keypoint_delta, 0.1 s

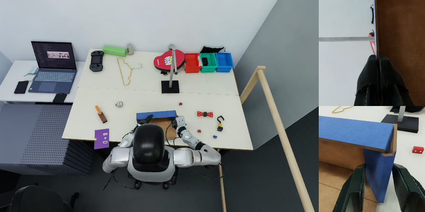R 101 1013 492, -38 27 88, 92 0 40, 30. L -43 971 478, 64 1 77, 0 100 -2, 2. Camera 1072, 1 87 49, 100 -1 0

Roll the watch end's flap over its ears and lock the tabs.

R500500500504500502496500498 L500499500505499496505508496
